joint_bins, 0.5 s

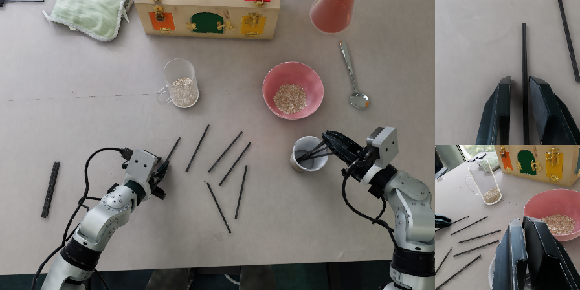R joints -25 -58 -6 5 56 36 47, 345 -191 165, 65 73 -23, 66 -69 -30, 2. L joints -19 48 -17 -15 -54 46 3, 315 140 10, 67 -38 -64, -43 -90 7, 16. Camera 158 2 860, 23 2 -97, 4 -100 -1

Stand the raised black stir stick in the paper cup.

135 139 134 134 119 112 129 39 129 126 127 127 129 128 131 0
